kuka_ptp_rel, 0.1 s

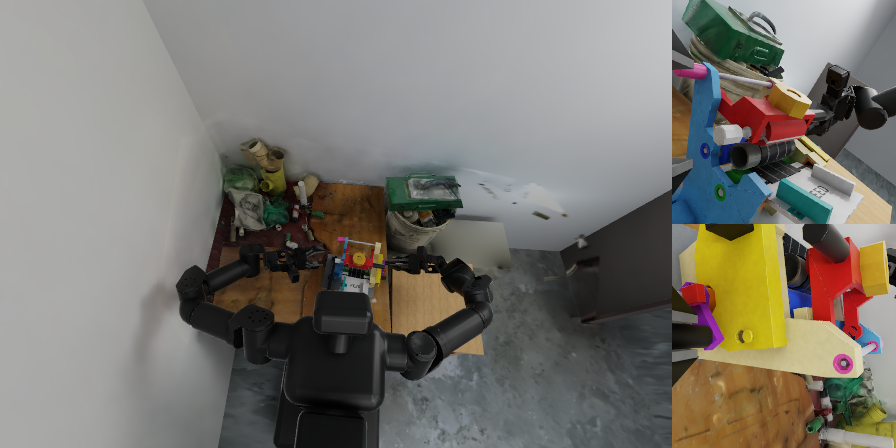R joints 106 -124 -52 -69 -73 -39 51, 420 -237 124, 9 90 -43, 99 -14 -8, 19. L joints -52 70 -84 -106 -4 -30 -3, 381 96 226, 30 -91 -28, -57 6 -82, 63. Camera -85 14 1424, 47 2 -88, 9 -100 2

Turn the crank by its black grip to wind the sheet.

R: PTP_REL {A1 -1.03, A2 1.55, A3 0.57, A4 -2.47, A5 1.30, A6 0.41, A7 -1.04}
R: GRIP(13.8)
L: GRIP(63.6)
